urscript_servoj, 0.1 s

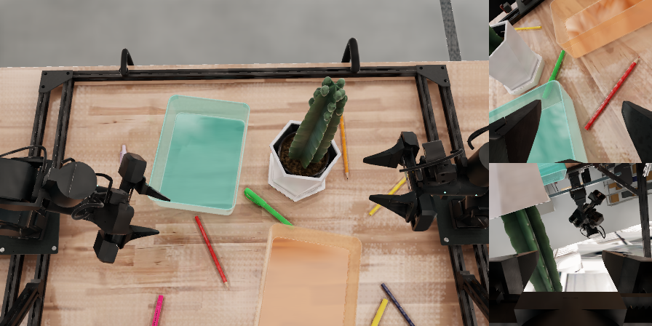R joints -11 2 1 0 -9 16, 23 -219 200, 5 100 -3, -96 6 28, 80. L joints 0 47 26 -12 -3 31, -26 169 169, -5 -83 -56, -82 35 -46, 59. Camera -269 21 980, 39 -1 -92, -2 -100 0
servoj([-0.1967, 0.0319, 0.0191, -0.0068, -0.1579, 0.2858]) # right
rq_move(0) # right
servoj([-0.0013, 0.8286, 0.4552, -0.2091, -0.0449, 0.5425]) # left
rq_move(66) # left

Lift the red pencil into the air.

servoj([-0.0351, 1.2009, 0.7501, -0.4370, -0.0514, 0.6700]) # left
rq_move(119) # left
